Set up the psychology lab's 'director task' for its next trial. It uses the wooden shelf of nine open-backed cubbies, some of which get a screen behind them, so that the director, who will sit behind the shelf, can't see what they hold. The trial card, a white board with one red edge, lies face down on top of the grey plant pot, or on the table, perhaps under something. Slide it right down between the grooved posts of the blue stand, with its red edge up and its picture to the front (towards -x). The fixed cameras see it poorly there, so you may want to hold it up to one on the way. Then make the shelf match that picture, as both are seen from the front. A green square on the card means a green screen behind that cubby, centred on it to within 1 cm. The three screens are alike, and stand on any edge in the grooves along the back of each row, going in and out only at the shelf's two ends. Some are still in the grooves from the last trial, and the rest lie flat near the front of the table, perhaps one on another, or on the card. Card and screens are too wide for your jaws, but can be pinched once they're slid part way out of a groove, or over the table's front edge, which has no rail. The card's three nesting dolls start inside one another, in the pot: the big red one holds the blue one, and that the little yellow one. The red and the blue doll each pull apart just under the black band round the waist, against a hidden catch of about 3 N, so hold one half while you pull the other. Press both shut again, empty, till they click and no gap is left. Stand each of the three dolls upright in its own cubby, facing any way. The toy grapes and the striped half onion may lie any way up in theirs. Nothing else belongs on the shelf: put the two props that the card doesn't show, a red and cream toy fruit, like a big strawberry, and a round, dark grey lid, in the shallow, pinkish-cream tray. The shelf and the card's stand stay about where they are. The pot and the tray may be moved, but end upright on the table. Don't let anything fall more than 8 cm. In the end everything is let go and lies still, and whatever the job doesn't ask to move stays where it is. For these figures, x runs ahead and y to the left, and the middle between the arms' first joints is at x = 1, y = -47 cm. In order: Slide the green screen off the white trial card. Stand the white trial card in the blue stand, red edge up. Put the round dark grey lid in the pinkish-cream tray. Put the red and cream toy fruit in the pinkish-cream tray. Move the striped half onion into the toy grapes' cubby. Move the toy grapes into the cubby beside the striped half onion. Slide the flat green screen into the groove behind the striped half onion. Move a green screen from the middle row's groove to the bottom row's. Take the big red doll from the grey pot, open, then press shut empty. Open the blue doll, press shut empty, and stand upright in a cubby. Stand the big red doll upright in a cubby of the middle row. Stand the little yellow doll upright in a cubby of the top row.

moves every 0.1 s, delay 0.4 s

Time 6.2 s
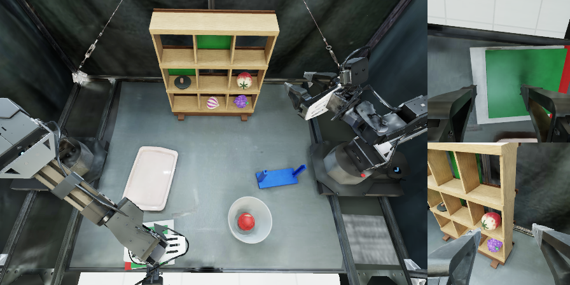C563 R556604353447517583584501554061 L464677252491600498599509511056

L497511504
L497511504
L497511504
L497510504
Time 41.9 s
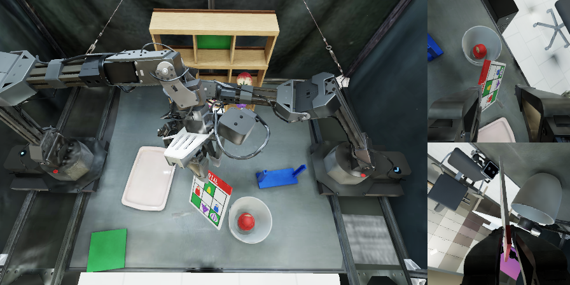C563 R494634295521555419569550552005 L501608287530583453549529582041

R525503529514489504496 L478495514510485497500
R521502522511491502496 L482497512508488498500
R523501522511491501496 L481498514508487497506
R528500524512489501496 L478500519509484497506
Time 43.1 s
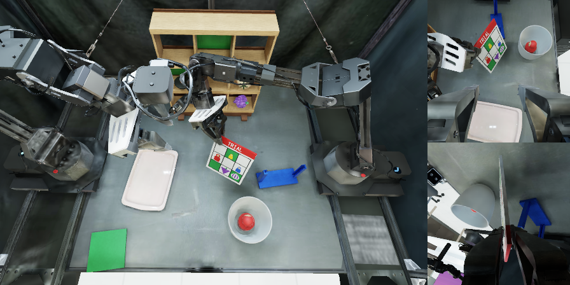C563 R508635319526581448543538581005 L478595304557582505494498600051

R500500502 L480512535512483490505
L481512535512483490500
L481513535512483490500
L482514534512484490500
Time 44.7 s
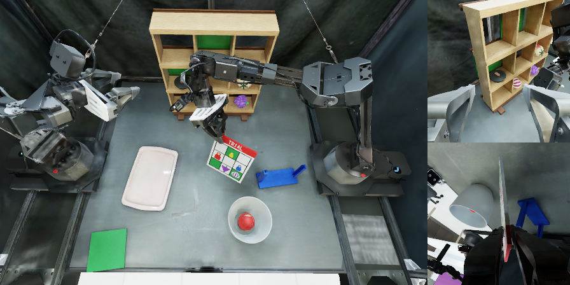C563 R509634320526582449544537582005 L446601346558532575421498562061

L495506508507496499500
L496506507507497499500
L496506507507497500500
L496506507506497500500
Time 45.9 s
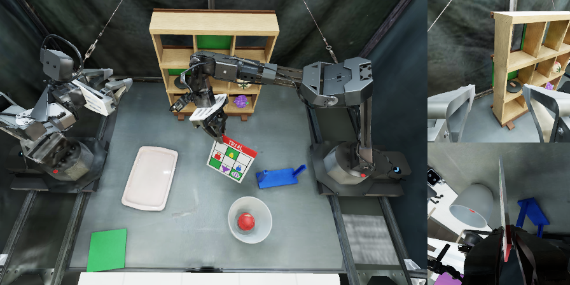C563 R509634320526582449544537582005 L440603353552520583415504553061

hold
hold
hold
hold
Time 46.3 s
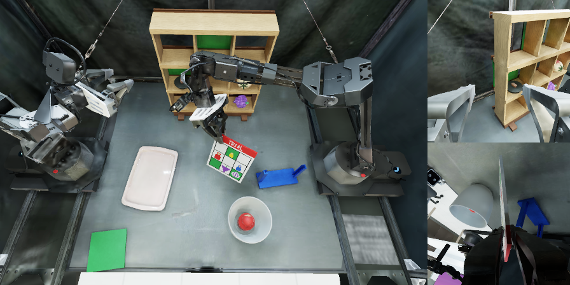C563 R509634320526582449544537582005 L440604353552518583415501553061

R510495489501496500496
R520490479503491499496
R518492481503492499496
R521492476504490498496
R526490476505488497496
R531488473506486497496
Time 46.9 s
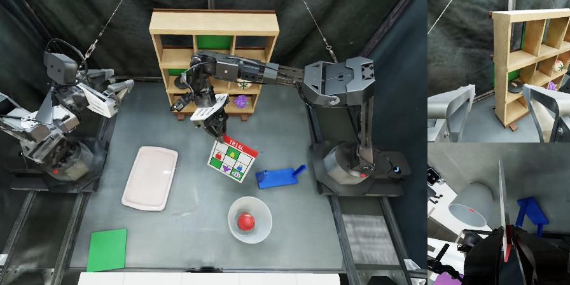C563 R510633319526582450542537583005 L440604353552518584415500553061

R523491479504490498496
R525492482504490497496
R530491483505488496496
R533490483506487496496
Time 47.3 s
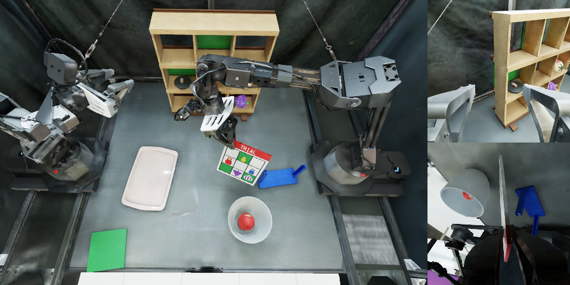C563 R517629312532585458532532589005 L440604353552518584415500553061

R536490481508485496496
R538491485509484496496
R533494490508487496496
R530500497509488496496
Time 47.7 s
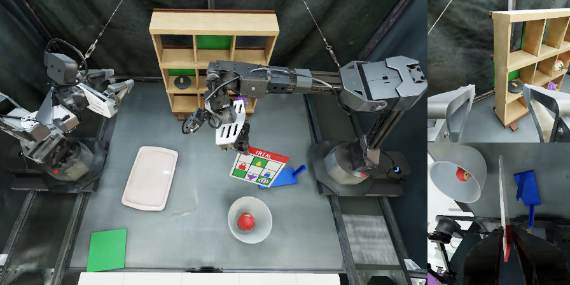C563 R526624306538586467521527594005 L440604353552518584415500553061

R527504503510489496496
R524506505509490495496
R518506503506492496496
R514507504506493496496
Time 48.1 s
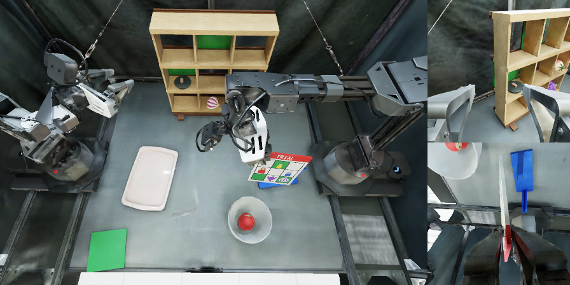C563 R537620302544588482505517598005 L440604353552518584415500553061

R513508505506494496496
R511508505506495497496
R510508504505495497496
R509508504505495497496
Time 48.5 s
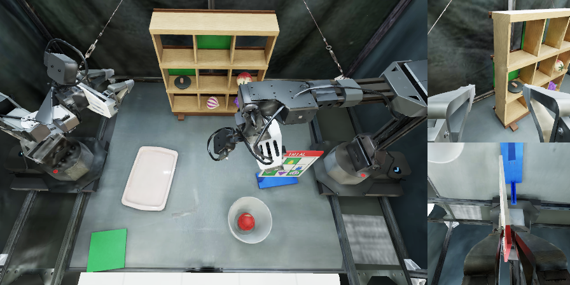C563 R544620303546588494495509599005 L440604353552518584415500553061

R510508504505495497496
R510508504505495497496
R507507503503497497496
R504507502502498497496
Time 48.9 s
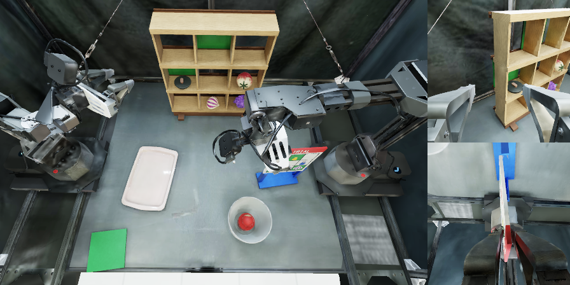C563 R547620305547588501490505599005 L440604353552518584415500553061

R503507501502499497496
R503506500502499497496
R502506500501499497496
R502506499501499497496
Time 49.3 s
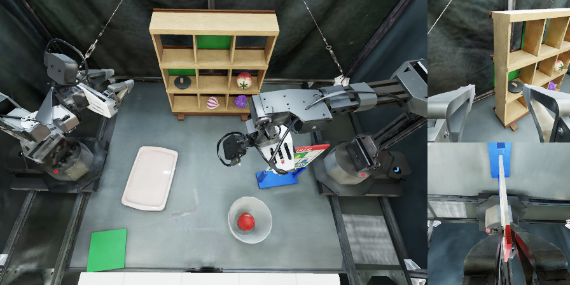C563 R549621306547588506486501599005 L440604353552518584415500553061

R501505500
R501504500
R500504500
R500503500
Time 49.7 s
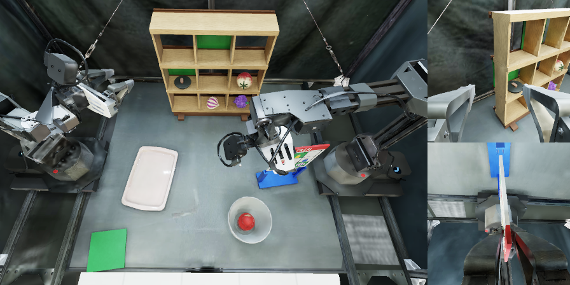C563 R550621306548588507485501599005 L440604353552518584415500553061

hold
hold
hold
hold
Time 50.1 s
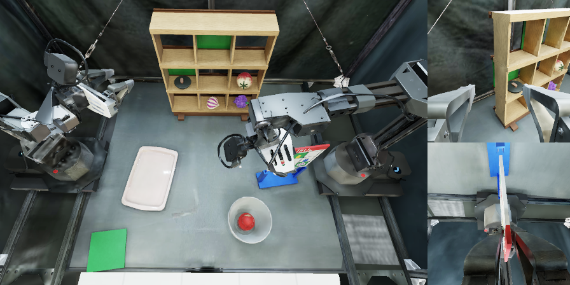C563 R550622306549587507485500599005 L440604353552518584415500553061

hold
R501502500
R501504501
R501506501500500499496
R501506501
R501507501
R501507501
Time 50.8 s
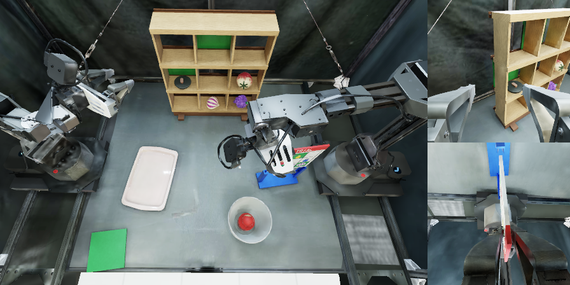C563 R550623306549587508485500599005 L440604353552518584415500553061

R501507501
R500507501
R499507500
R497509500
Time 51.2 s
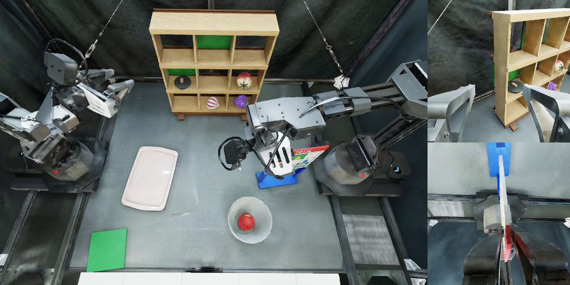C563 R551625306550586508485500599005 L440604353552518584415500553061

R498508501
R499506500
R500502501
hold
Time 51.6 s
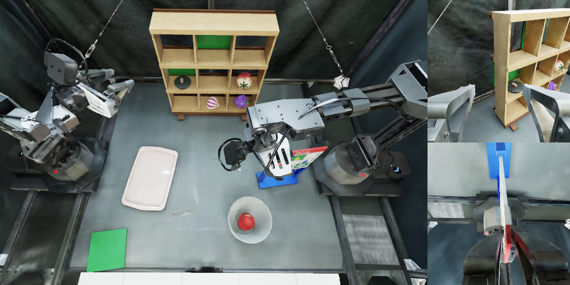C563 R550627306550586508485500599005 L440604353552518584415500553061

hold
hold
hold
R500510500
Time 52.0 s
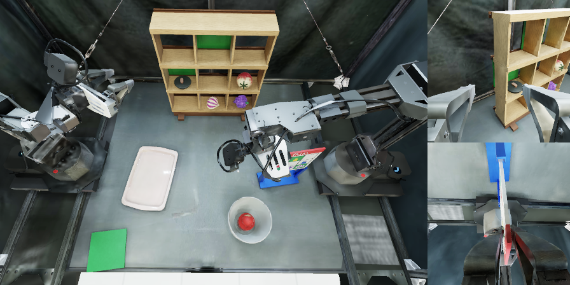C563 R550628306550586508484500599005 L440604353552518584415500553061

R501519500500501501496
R500527500500501502496
R499528500500500503496
R498519500
R498516500
R498516500500500502496
R498517500
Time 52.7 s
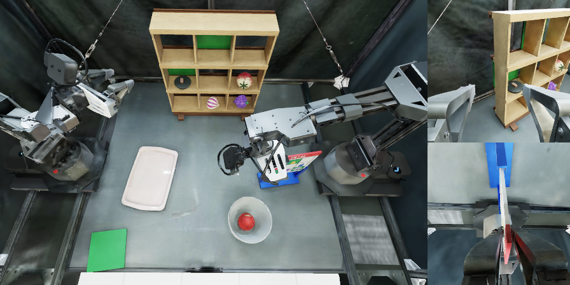C563 R550635306549587508484500599005 L440604353552518584415500553061

R498512500
R498509500500501502496
R497508500
R498509500
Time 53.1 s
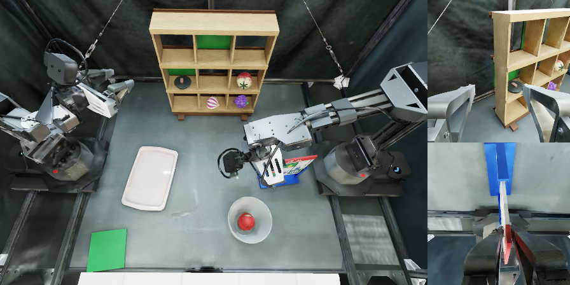C563 R551641306548587508484500599005 L440604353552518584415500553061

R498509500
R497509500
R497508500
R497506500
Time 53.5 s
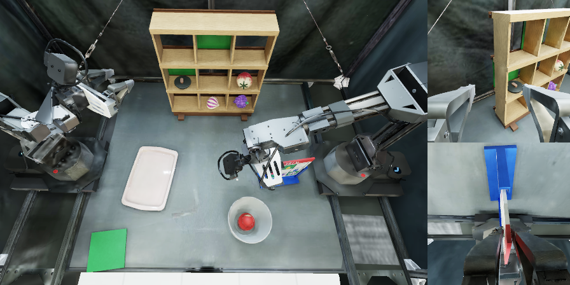C563 R551645306548588508484500599005 L440604353552518584415500553061

R497503500
R497501500
R498501500
hold
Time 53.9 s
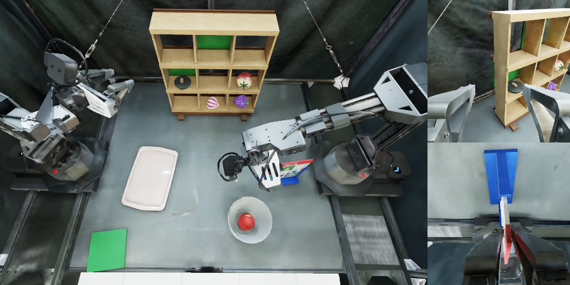C563 R551648306548588508484500599005 L440604353552518584415500553061

R498500500
R498501500
hold
R498501500
R498501499
R498501500
R498501500
R498501499
R498500500
R498501499500500502520
R498501500500500502520
R499500500500500501515
R501498501
R501498500
hold
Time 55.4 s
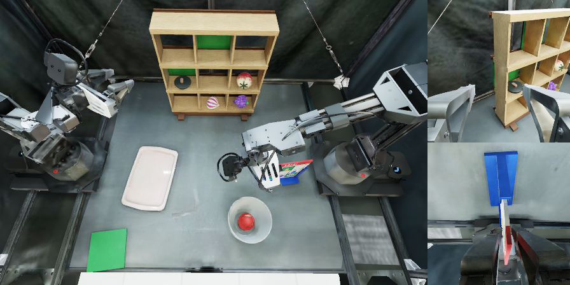C563 R550649306546588507484500599015 L440604353552518584415500553061

hold
hold
hold
hold
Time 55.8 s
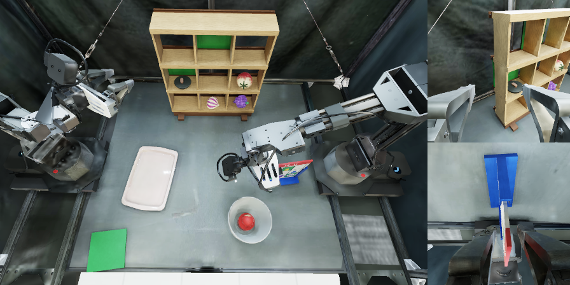C563 R550649306546588507485500599023 L440604353552518584415500553061

hold
R496487500 L512508502498494501493
R492475499 L524516505496488502493
R489468499 L531522508494485502487
R488467499 L532523510494484502490
R490472499 L528519509494486501495
R490480504503503505506 L528519509495487500485
R489487509507506508506 L528521511495487500485
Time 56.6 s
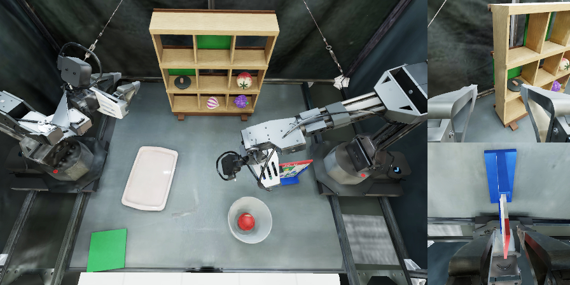C563 R549644306547588508485500599023 L445608354544521587411499545053

R488490512509507510500 L529523512495486500491
R489493513509508510500 L528523513495486499500
R489494513509508511500 L527524514495486499500
R490496514509508510500 L527524514495486498500
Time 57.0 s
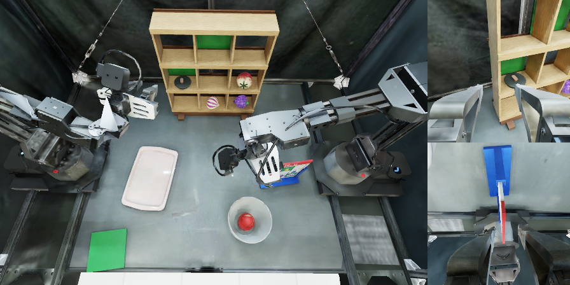C563 R547637306546588509487497599027 L456616357528528592404498529036

R492497510506505507500 L518514510497490498500
R493499513508507508507 L517514510497490498500
R492499518511510511507 L520516512497489497500
R494499515508507509500 L515512510497491497500
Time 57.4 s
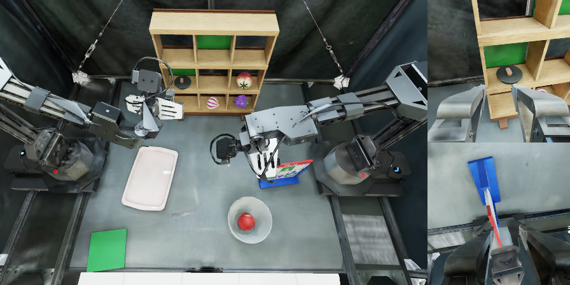C563 R543635310537592515497485599029 L466626362512534593401497514031

R493499515509507509500 L506502505499495497500
R492500518511510511500 L501494501500498497500
R490500522514512513506 L500492501500499497500
R491500522514512513506 L500492501500499497500
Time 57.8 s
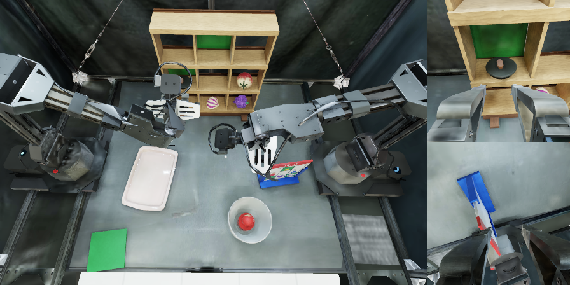C563 R541634314529593521508475597035 L473635365501537593400497502031

R490500522515512514500 L499492501500499497500
R490500522515511514500 L499493501
R491499523514511514507 L499493501
R491499522514510514507 L500495500
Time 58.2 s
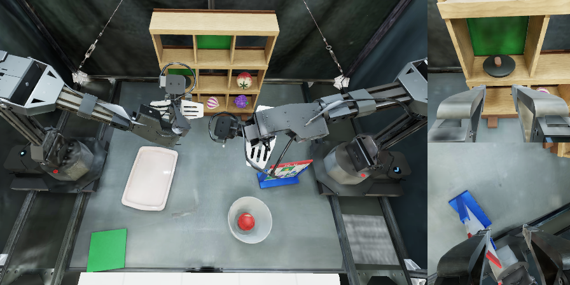C563 R538634320520593531524465590038 L474636366499538593400497500031

R491499522514510514500 L499497500
R491500523515510514500
R492499523515510514507
R492499524515510514506
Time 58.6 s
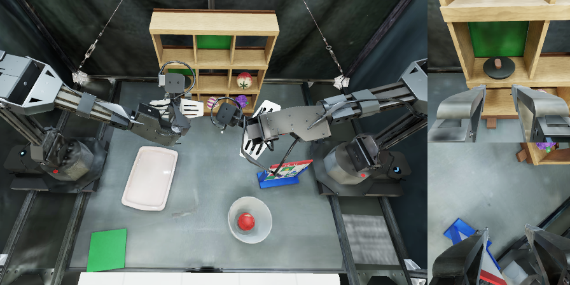C563 R535635327511589544545456578044 L474635366499538593400499499031

R492499524514510515500
R492499524514510515500
R493499525515510514508
R493500526515509514507
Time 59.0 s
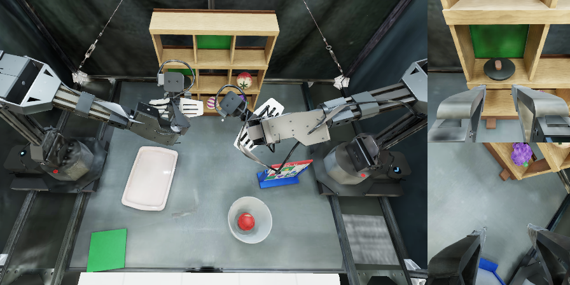C563 R533635335504582557563454562050 L474634366499538593400499499031

R495501528515510514500
R495502529514510514500
R496502529514510513500
R497502529515510513500
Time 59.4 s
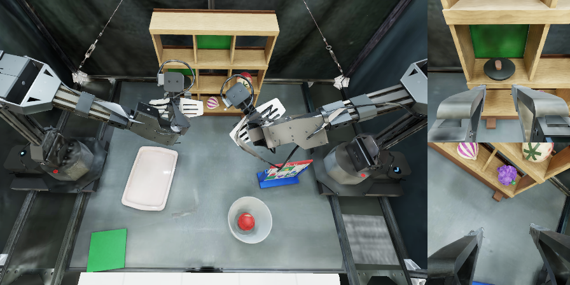C563 R530634342498572569579459545056 L474634366499538593400499499031

R499502529515509513500
R499502528514509513500
R499502519510505508500
R500502518509505507500
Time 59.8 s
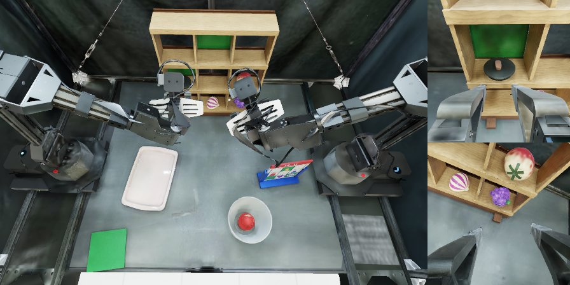C563 R529634351495560580592471527058 L474634366499538593400499499031

R501502517509505507500
R502502518509506507500
R501502513507503504500
R501501511506503503500
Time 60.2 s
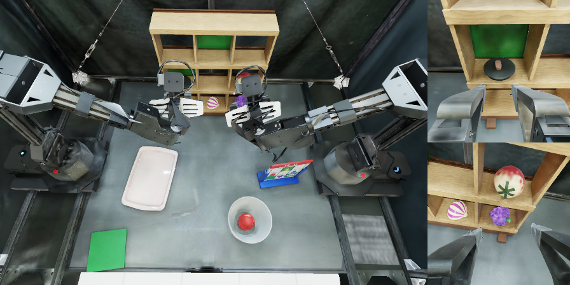C563 R528634358495548588598484515058 L474634366499538593400499499031

R502502511506503503500
R502501512507503504500
R502502513507503504500
R502502512507503504500
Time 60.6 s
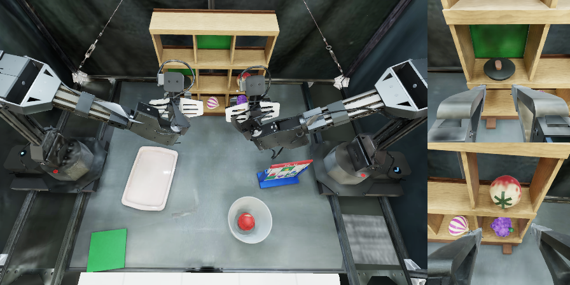C563 R528634362496540591599492508058 L474634366499538593400499499031

R502502510505503502500
R502502507503502500500
R501502504
R500502503
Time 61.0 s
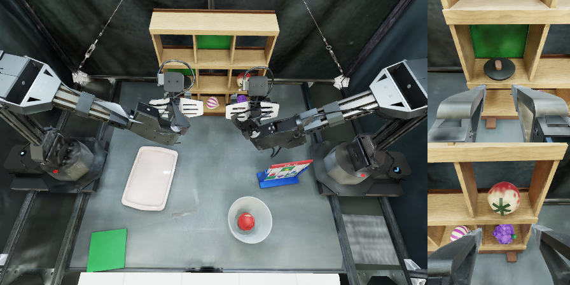C563 R529633365496535594600500504058 L474634366499538593400499499031

R500502503
R500501503
R501501503
hold
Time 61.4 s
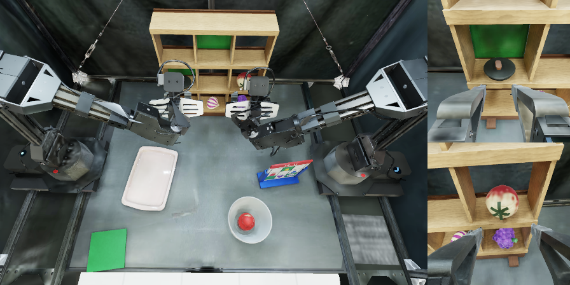C563 R529634367498533595600502502058 L474634366499538593400499499031

hold
hold
hold
hold
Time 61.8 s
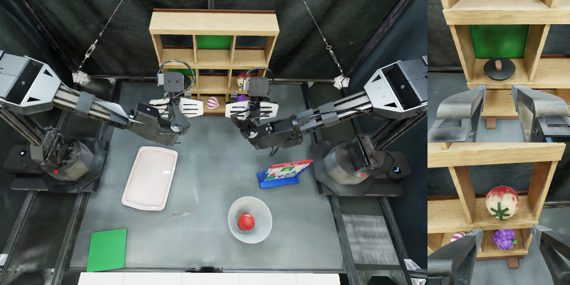C563 R529634367498531595600501502058 L474634366499538593400499499031

hold
L500500509
L501501516
L500502524
L500502527
L499502527
L500502525
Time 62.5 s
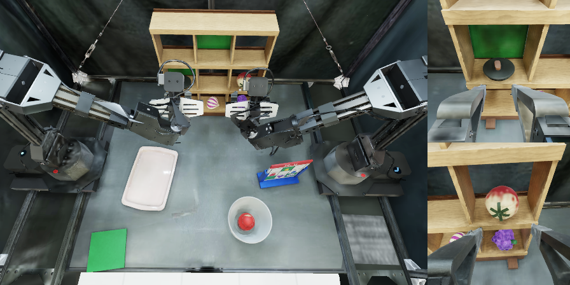C563 R529634367498531595600500502058 L474634367499538593400500499031

L500502518
L501503515
L502503513
L502504514
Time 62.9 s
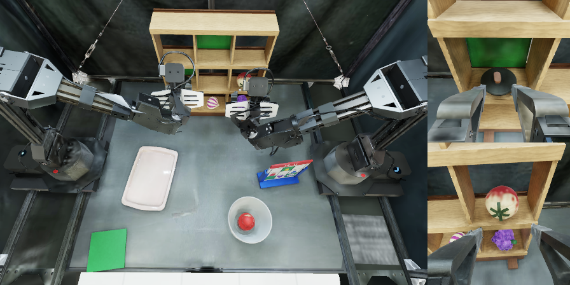C563 R529634367498531595600500502058 L474634375499538593400501499031

L501504513
L502505510
L503508507
L503510506
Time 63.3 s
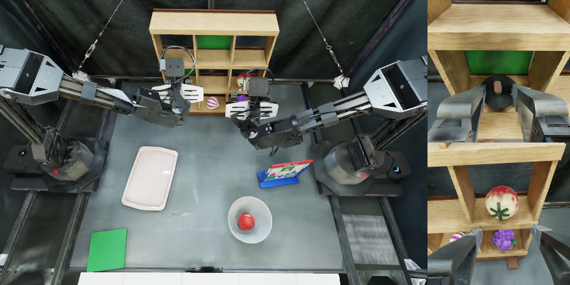C563 R529634367498531595600500502058 L474634379499538593400501499031

L502510506
L501508505
L500508504
L499508504
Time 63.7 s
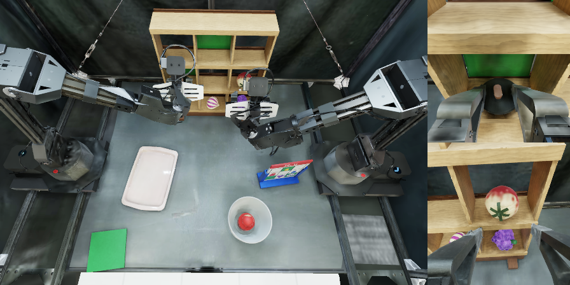C563 R529634367498531595600500502058 L474635382499538593400500499031

L499508504
L499507504499499501470
L499508503499499501470
L498507503499499501483
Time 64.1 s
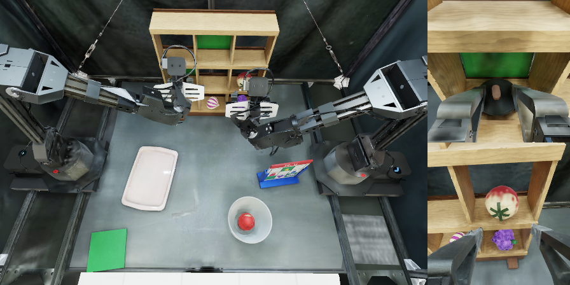C563 R529634367498531595600500502058 L474636382500537593400500500031

L499508501499500501492
L499508501498499501492
L499508501498499501492
L499507502
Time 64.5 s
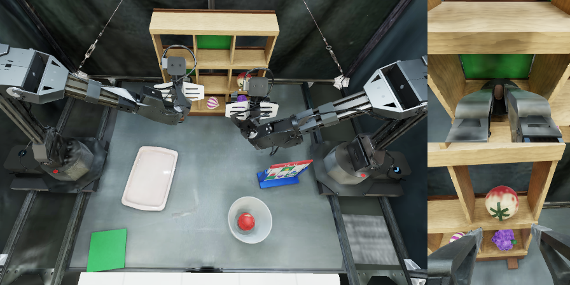C563 R529634367498531595600500502058 L474636383500536593400500500010

L498507502
L499507501
L499507502
L499507501
L499507502
L499507502
L499507502
L499507502
L499507502
L499507502
L499508501
L499507502
L499507502
L499501502
L499495501
L499491498
L499485496
L500486481
L502488467
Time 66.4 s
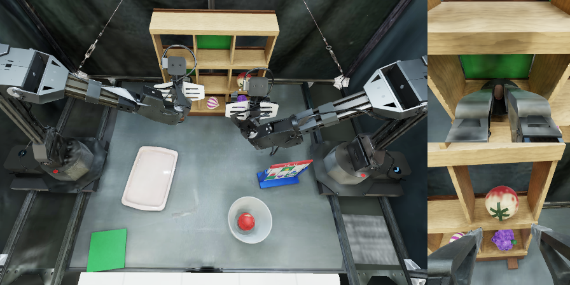C563 R529634367498531595600500502058 L474636383500537593400500500010

L504488471
L504490468
L500491467
L500492473
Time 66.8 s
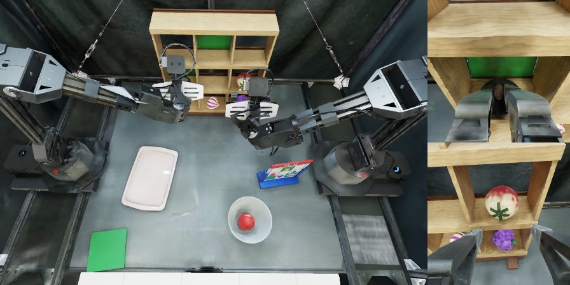C563 R529634367498531595600500502058 L473635380497539592400498498010

L500495469
L496499467
L495500470
L491508469
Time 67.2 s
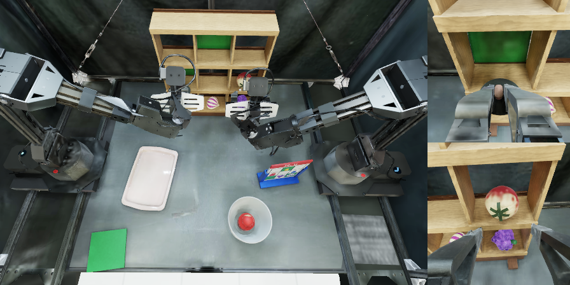C563 R529634367498531595600500502058 L474634369498539592400498499010

L485514471
L482519468
L486514476
L485516477
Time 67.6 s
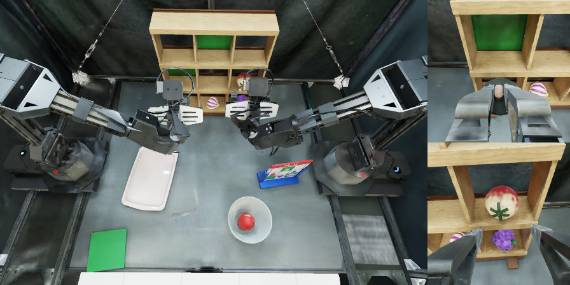C563 R529634367498531595600500502058 L473635359499539592400500499010

L482519475
L480521470
L485515476502501502492
L484515478
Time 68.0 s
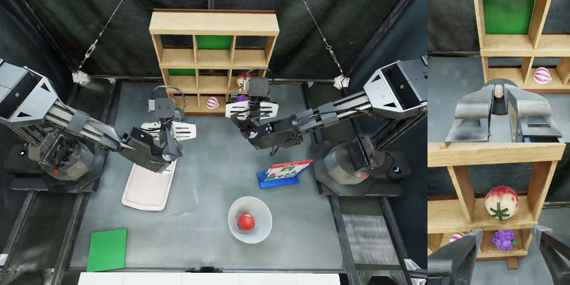C563 R529634367498531595600500502058 L469640349499539592400501499010

L480519477
L477521472
L482516478
L481515480
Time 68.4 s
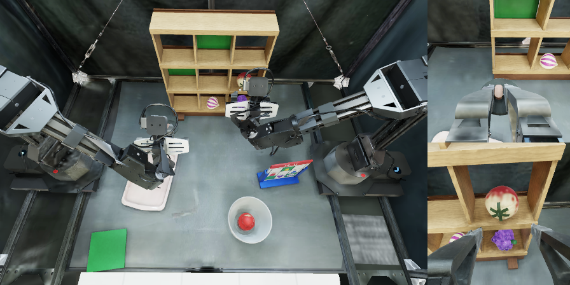C563 R529634367498531595600500502058 L464647341499539592400501499010

L478517479
L474521474502501502492
L481515480502502502492
L485519488502502502492
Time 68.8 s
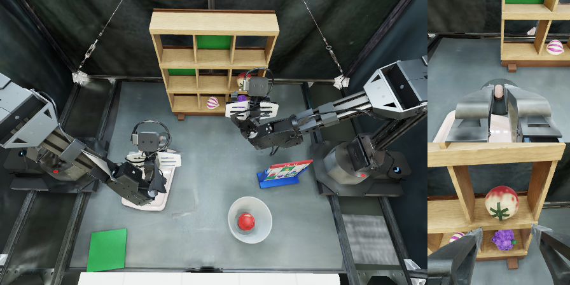C563 R529634367498531595600500502058 L458653332499539592400501499010

L489524494
L491524495
L493521497
L495517499
